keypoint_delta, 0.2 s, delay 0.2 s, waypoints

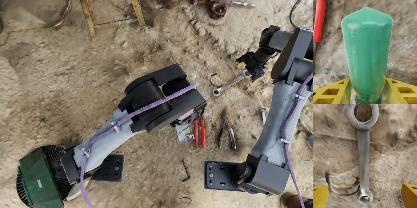R 405 761 379, -1 100 -2, 50 -1 -86, 76. L 73 772 144, 5 100 5, -96 7 -28, 31. Camera 876, -4 96 28, 100 4 0

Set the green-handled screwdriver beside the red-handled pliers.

R500501498499500506503500498 L541550456517497503459503473
